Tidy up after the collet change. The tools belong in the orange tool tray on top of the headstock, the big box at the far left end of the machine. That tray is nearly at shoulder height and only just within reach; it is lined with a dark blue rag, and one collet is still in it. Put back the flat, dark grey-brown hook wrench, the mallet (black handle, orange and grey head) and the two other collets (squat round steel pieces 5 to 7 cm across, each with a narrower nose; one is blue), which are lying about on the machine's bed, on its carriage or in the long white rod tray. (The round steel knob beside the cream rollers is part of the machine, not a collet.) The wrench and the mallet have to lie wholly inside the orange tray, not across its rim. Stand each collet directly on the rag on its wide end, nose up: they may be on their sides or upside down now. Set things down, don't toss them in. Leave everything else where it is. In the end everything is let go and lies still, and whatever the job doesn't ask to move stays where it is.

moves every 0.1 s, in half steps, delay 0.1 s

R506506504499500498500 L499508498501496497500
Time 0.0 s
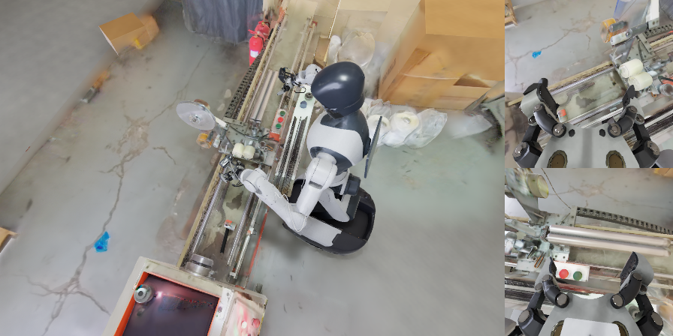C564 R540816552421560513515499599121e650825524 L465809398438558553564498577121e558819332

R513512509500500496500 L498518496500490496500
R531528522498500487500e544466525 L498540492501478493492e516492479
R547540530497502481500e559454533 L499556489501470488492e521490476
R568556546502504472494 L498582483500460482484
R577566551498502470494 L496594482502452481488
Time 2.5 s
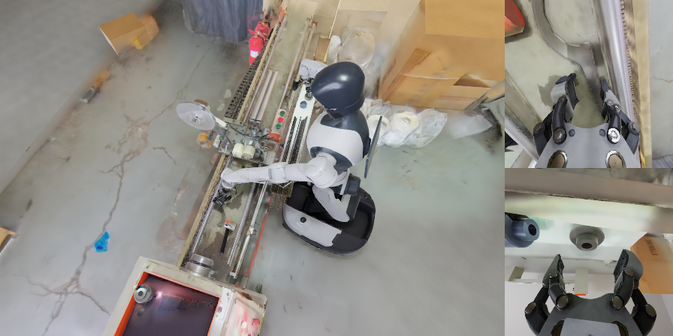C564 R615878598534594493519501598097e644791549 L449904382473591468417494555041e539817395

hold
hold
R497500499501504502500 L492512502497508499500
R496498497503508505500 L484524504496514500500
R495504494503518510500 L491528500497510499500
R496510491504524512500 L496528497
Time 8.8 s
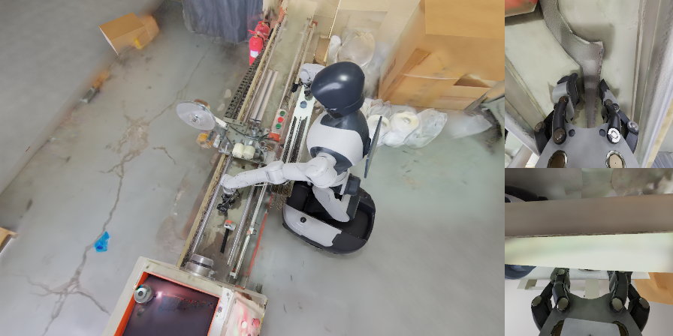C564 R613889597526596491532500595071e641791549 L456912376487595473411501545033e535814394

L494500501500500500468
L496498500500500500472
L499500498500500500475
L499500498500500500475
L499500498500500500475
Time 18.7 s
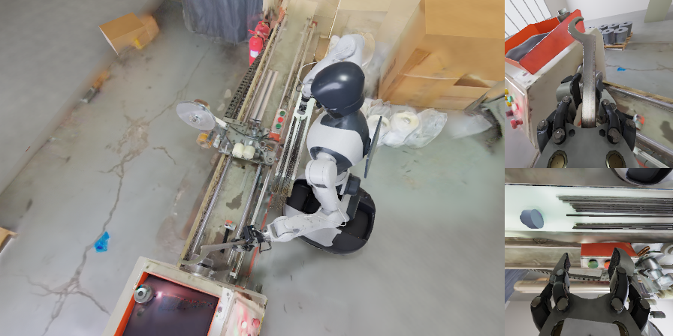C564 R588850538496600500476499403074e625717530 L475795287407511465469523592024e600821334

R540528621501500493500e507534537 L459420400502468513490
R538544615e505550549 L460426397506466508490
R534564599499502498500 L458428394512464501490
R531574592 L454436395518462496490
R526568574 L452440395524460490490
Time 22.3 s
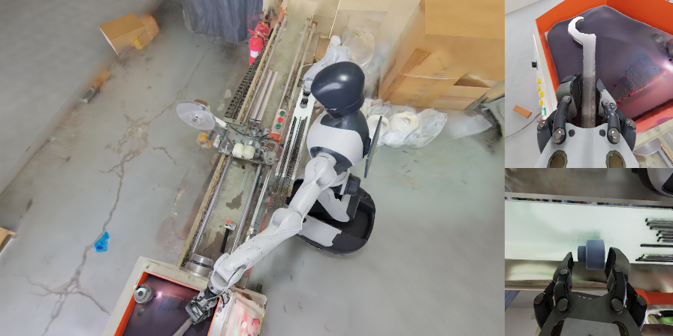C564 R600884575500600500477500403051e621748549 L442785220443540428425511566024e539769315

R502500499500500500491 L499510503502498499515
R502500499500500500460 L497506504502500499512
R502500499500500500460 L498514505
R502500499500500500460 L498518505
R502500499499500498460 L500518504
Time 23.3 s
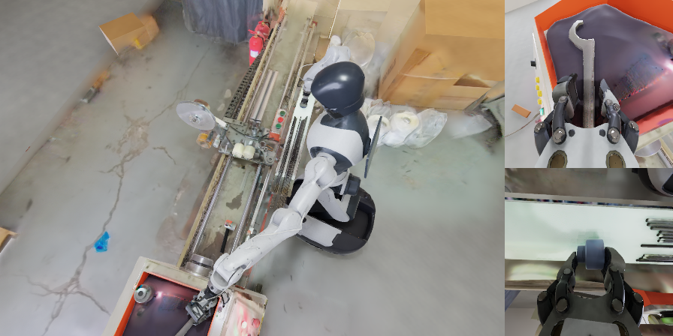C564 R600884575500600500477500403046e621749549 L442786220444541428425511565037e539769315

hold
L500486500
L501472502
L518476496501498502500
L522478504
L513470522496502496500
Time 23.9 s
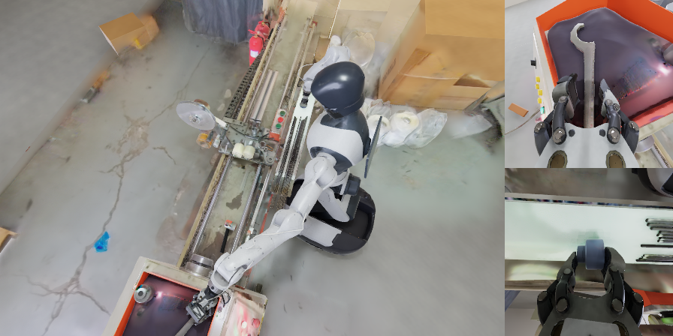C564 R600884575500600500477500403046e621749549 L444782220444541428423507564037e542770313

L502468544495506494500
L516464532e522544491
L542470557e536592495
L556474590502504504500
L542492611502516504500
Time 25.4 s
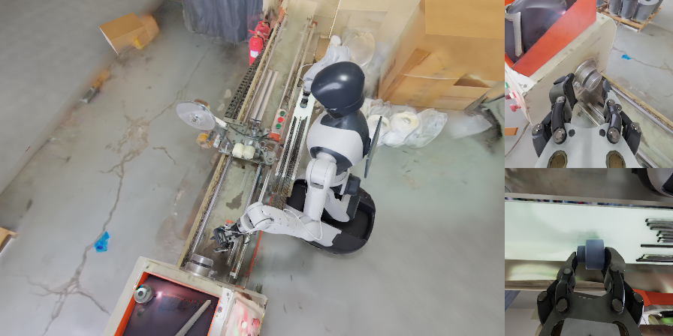C564 R600884575500600500477500403046e621749549 L458789297419545461460509591049e571809317

L514550618502526495500
L514554618502526495500
L515556615500524496500
L515562615499526494505e537506502
L517564614501526493505e535500498
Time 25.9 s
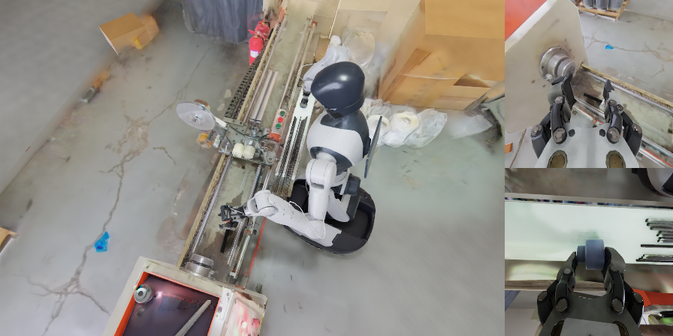C564 R600884575500600500477500403046e621749549 L461802326415548480482509598054e579814320

L522570610500524491506
L521572608500524491500
L522576606500526491505
L523578605498526492500
L526580606498524492506
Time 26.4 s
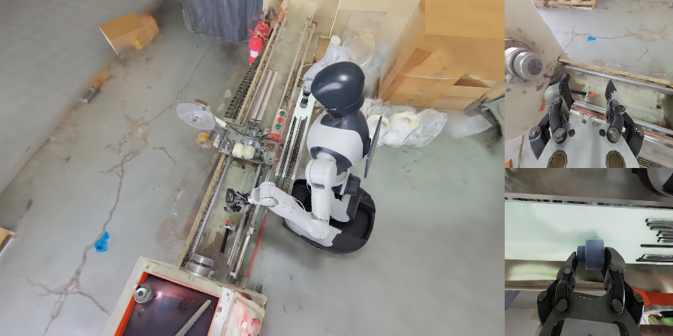C564 R600884575500600500477500403046e621749549 L466819353416554498504510599061e585815321

L529580606500524491500
L534576604502524490505
L539574601500522491500
L545572603500522491505
L550570605500522491500
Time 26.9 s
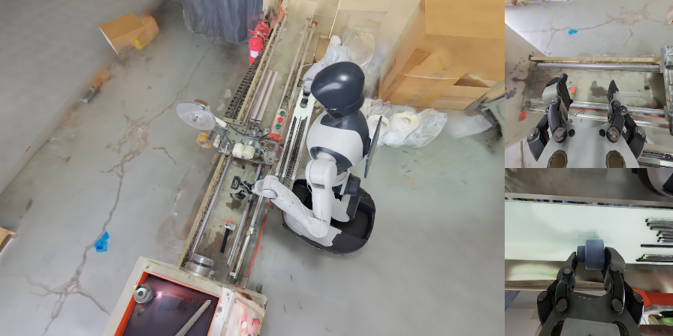C564 R600884575500600500477500403046e621749549 L475838379421560514525509596069e586817323

L554562603500520491505
L557562601500518491500
L564558600501518493500
L568556600503518492500
L573552597502516490505
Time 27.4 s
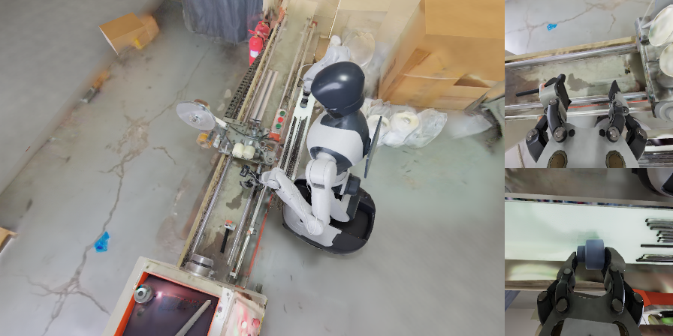C564 R600884575500600500477500403046e621749549 L490853404429565526540507591073e586820328

L575550596500514491505
L582546596501514493506
L585544594503514492500
L587544593503512492500
L584542592501512493500
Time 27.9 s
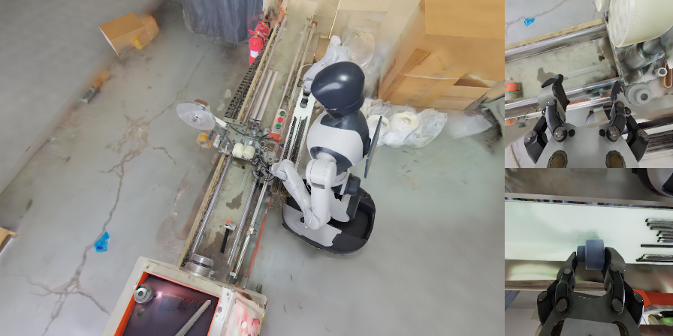C564 R600884575500600500477500403046e621749549 L509865427436569534550504586080e589826336

L586540591501514493500
L582540588501512493500
L571534574501510493506
L558526563502508495506
L537516542501506497500
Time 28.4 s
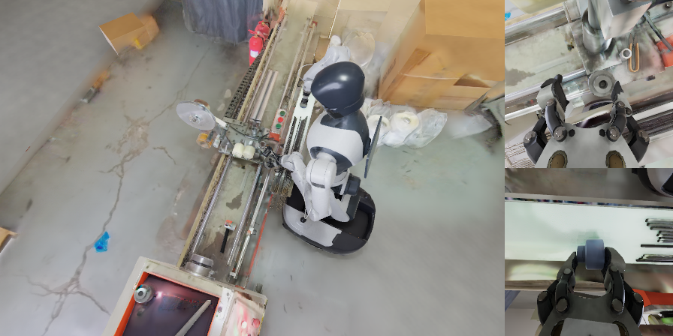C564 R600884575500600500477500403046e621749549 L528874446443572539558501582085e592831346

L525512528
L509504513
L505502506
hold
hold
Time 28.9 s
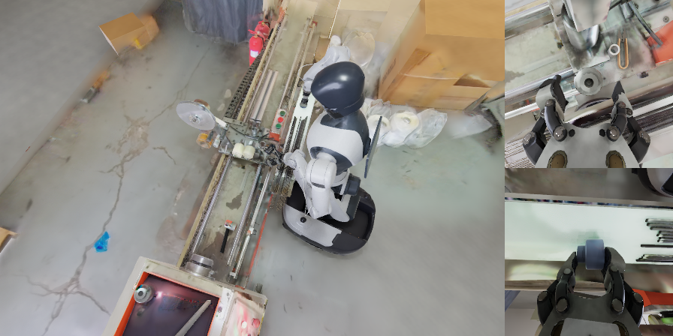C564 R600884575500600500477500403046e621749549 L531875449444573540559501581086e594832350

hold
L496514504500498500500
L490530507500494500500
L489538505
L490538503
L494528501
L496518500
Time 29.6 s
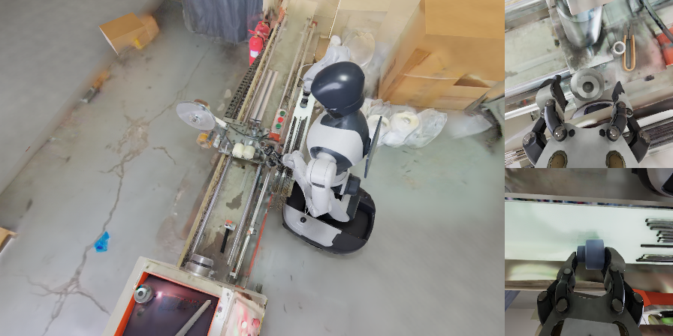C564 R600884575500600500477500403046e621749549 L529883451443573539557501582086e594832352

L498512501
L497512499
L498508501500498500486
L500504500500498500486
L498500501500500500460
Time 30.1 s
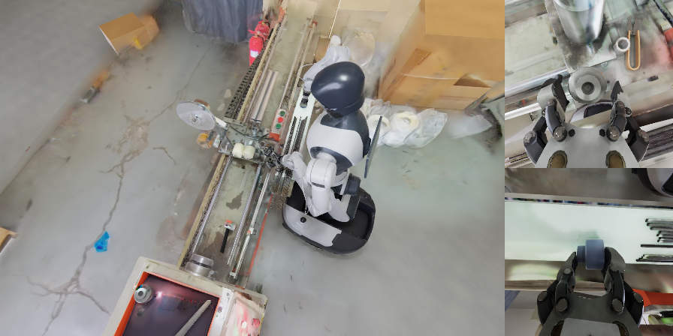C564 R600884575500600500477500403046e621749549 L529886451443573539556501583074e594832353

L499502498500500500460
L500502500500500500460
L500502500500500500460
L499502498499500498460
hold
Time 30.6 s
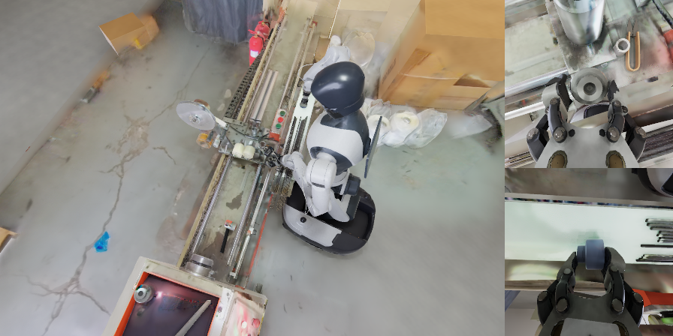C564 R600884575500600500477500403046e621749549 L529885451443572539556501583069e594832353

L502486499
L502472499
L501434497
L503404496
L482402469499488507490
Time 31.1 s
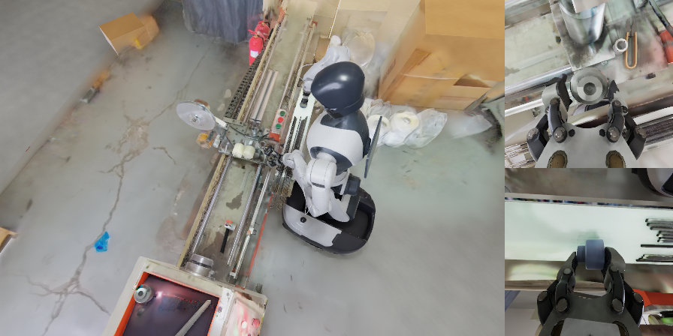C564 R600884575500600500477500403046e621749549 L530876449444574537556501583069e594832352

L462414438493478508490
L446428415486470507490
L435434407485464510490
L431436407485462510490e530504537
L431436407485462510490e538506553
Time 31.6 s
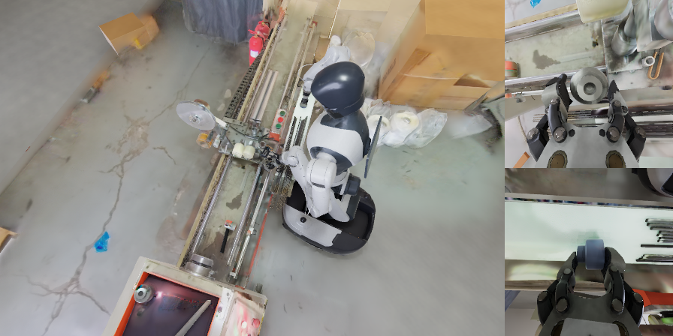C564 R600884575500600500477500403046e621749549 L518860428433574510533517593069e595832354

L435440401487462509490
L436442400487464509490
L434438399487468511490e525502563
L436438400492468511490e523500569
L441440395496470511490
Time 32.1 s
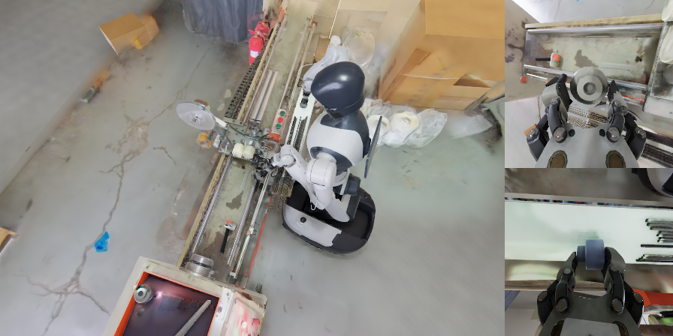C564 R600884575500600500477500403046e621749549 L502847402431569479503531595069e600834366

L439438396497474513490
L437434393498476514490e477506538
L440436394500478513490e473506545
L443436395504480513490
L442432393505482515490
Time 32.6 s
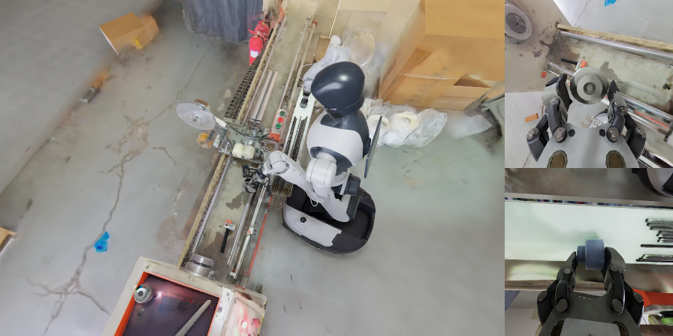C564 R600884575500600500477500403046e621749549 L488835377431564466483531593069e594835375

L443430387506486517490e446506522
L443430387507488519490e442504527
L447432390509484518490
L446432388508486516490
L446432388506488517490
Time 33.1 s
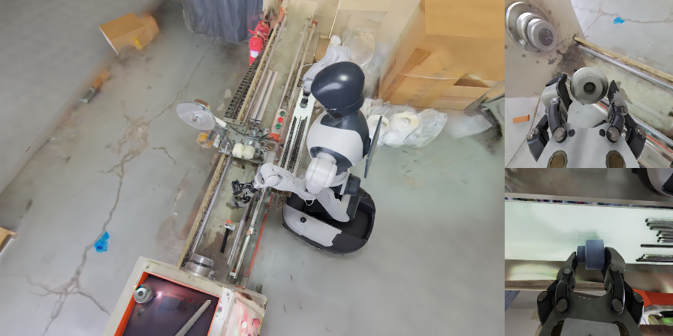C564 R600884575500600500477500403046e621749549 L474820350427558464471522593069e578835377

L450432386506486517490e408488499
L451432388506486517490e406482500
L450430391506486517490
L451430388504488516490
L452430387502488517490
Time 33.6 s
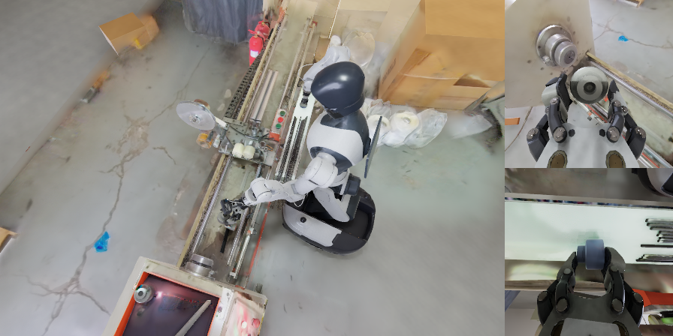C564 R600884575500600500477500403046e621749549 L461807323425552459460512591069e557831372

L456430386501488515490
L458430389501488515490e426456459
L460428388499488516490e432454458
L461430387499486516490
L463428386498486514490
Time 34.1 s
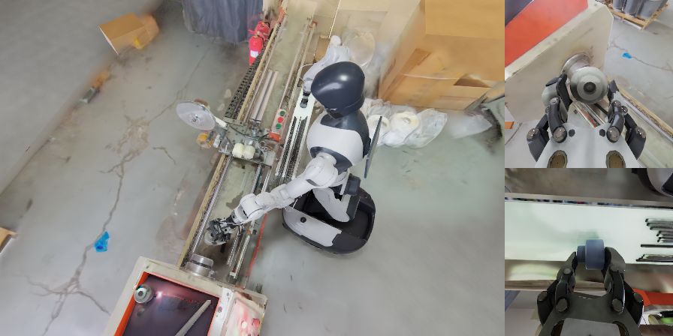C564 R600884575500600500477500403046e621749549 L450793295424544452449507586068e540821360

L464428388496488515490
L466428387496488515490
L468430386496486513490
L468428386496486513490
L469428388496486513490
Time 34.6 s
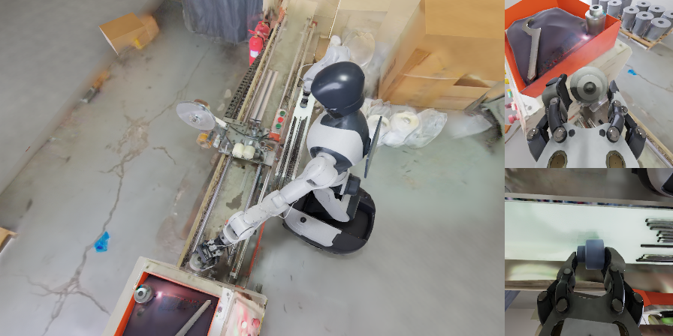C564 R600884575500600500477500403046e621749549 L440778267426536443440503580068e530805346

L453440394496490511490
L439450396497492508490
L432486413498496505490
L433512429e495398451
L449544452
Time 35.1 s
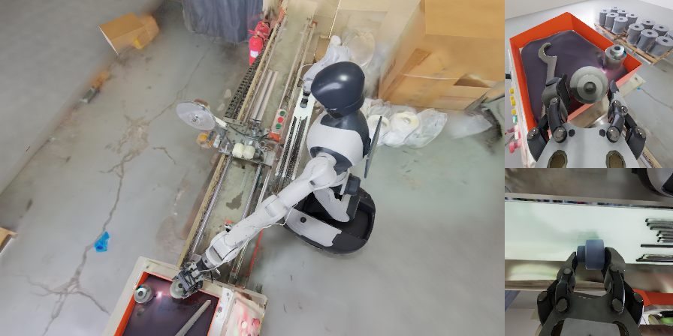C564 R600884575500600500477500403046e621749549 L424774244427530439436500577068e526785333

L470552462
L487538478
L499520489
L504498491498498501514
L504496494498498501513
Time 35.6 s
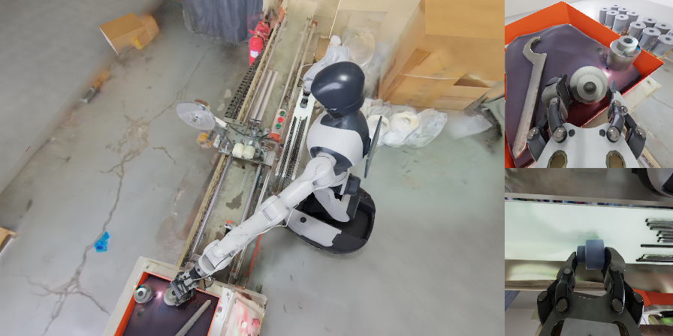C564 R600884575500600500477500403046e621749549 L419783240427530439436500577069e526775329

L503494496498500501510
L504496498
L504496498
L500498500
hold
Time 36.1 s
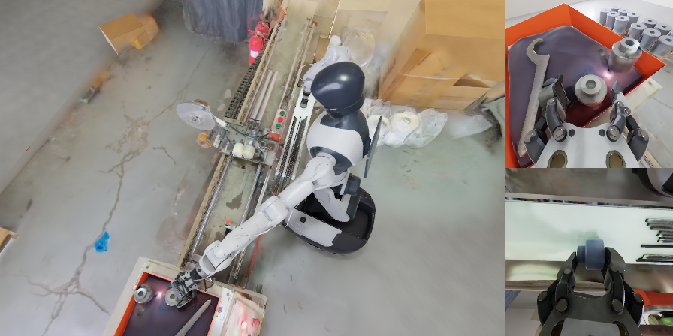C564 R600884575500600500477500403046e621749549 L420783239427530438436500576079e526775329

hold
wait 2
L502486499
L503474501
L523452520
L543436537
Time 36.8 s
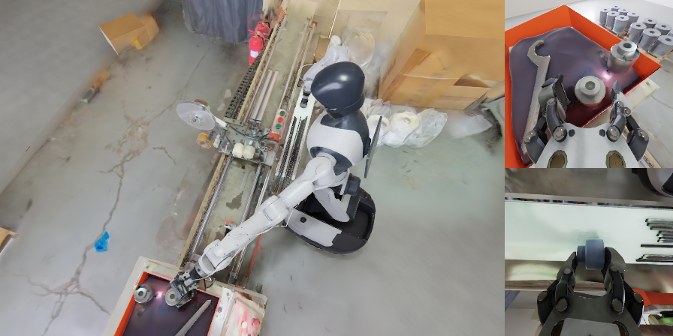C564 R600884575500600500477500403046e621749549 L422778241427531439436500576079e527780330

L566446556496504500500
L581464573493508499500
L581488580479526493496
L569506584469542487500
L566522579467546483492
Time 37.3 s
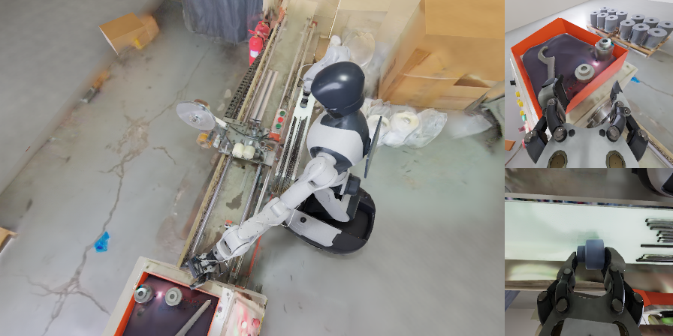C564 R600884575500600500477500403046e621749549 L438770261418528451453515587077e534801334

L562528579464548482494e570562487
L553552579464546478492e579554483
L544572579464542473495
L531592576468538471494
L522598570470534472500e590526470
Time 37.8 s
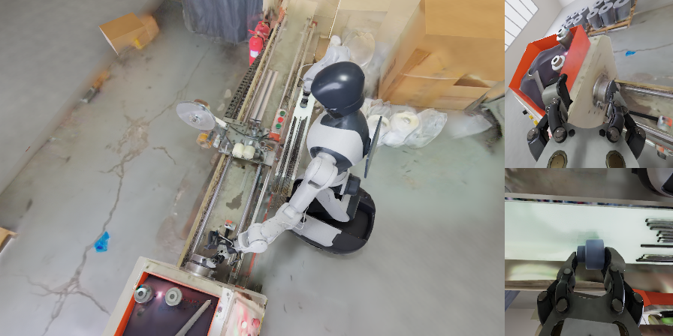C564 R600884575500600500477500403046e621749549 L450784283409535479498549587066e552815332

L514606567472530471494e594514460
L512612563469528469495
L510614564471530470494
L507614563474530471500e562484462
L507614559474530471495e560468450
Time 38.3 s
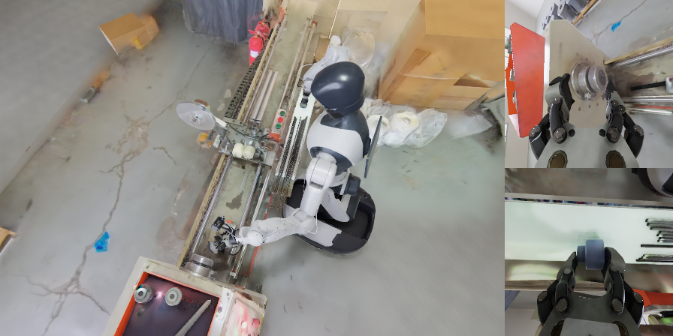C564 R600884575500600500477500403046e621749549 L452811300415553492533564569058e568817326

L512618555473532469500
L512620550478532469495
L510620546480532470500e513446451
L511620544480534470495e503428443
L516626537479536468500
